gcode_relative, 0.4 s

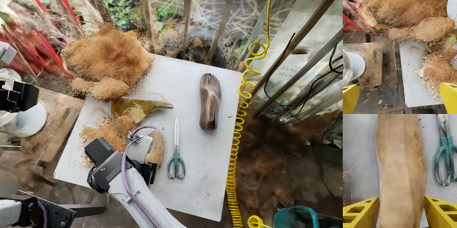R 229 43 69, 29 -11 -95, 6 -99 13, 51. L 282 353 308, 49 0 -87, 0 -100 0, 94. Camera 158 -73 762, 36 12 -93, 31 -95 0

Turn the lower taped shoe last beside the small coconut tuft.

T1 G91 G1 X-1.4 Y-0.2 Z-0.8 A-0.2 B-0.1 C0.0 S9.9
